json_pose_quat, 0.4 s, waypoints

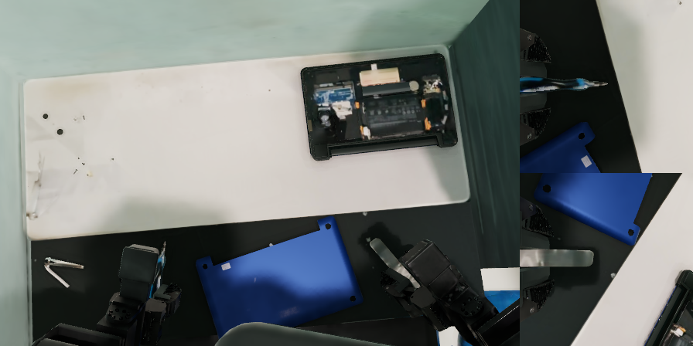R 179 -200 47, 37 27 -89, 60 -80 0, 19. L 179 211 51, 31 -9 -95, -27 -96 0, 17. Camera 186 35 1186, 15 -1 -99, -8 -100 0
{"right": {"position": [0.179, -0.200, 0.047], "rotation": [0.074, -0.922, -0.305, -0.225], "gripper": 0.019}, "left": {"position": [0.179, 0.211, 0.051], "rotation": [0.024, 0.977, -0.135, 0.162], "gripper": 0.017}}

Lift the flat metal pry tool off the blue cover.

{"right": {"position": [0.175, -0.214, 0.013], "rotation": [0.069, -0.932, -0.276, -0.224], "gripper": 0.007}, "left": {"position": [0.177, 0.227, 0.015], "rotation": [0.015, 0.982, -0.100, 0.157], "gripper": 0.003}}
